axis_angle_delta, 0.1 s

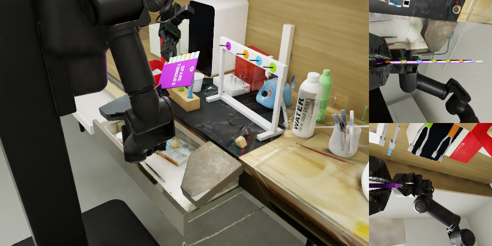R 262 -9 150, 54 62 57, -79 13 60, 7. L 330 38 227, -52 -68 -52, -78 13 61, 4. Camera -380 -1075 737, 49 70 -52, 81 -58 -1

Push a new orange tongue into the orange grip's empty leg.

right position: 0.0 0.0 0.0; rotation: -0.15 0.96 0.22 0.1; gripper: 0.0
left position: 0.3 0.2 0.4; rotation: 0.07 -0.86 -0.50 0.1; gripper: 0.0
